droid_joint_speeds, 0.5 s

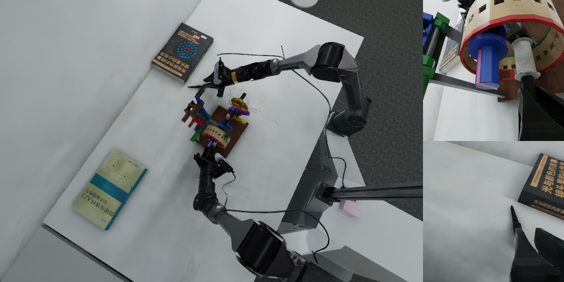R joints 7 131 -81 -44 -22 29, 581 -169 42, 79 35 -51, 45 -89 9, 18. L joints -5 121 -58 77 -51 15, 418 86 52, 41 -79 -46, -71 5 -71, 15. Camera 321 237 876, 13 -22 -97, -87 -49 0

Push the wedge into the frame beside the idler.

[0.00, 0.09, -0.18, -0.34, 0.03, 0.44, 1.00, 0.00, 0.00, 0.00, 0.00, 0.00, 0.00, 1.00]
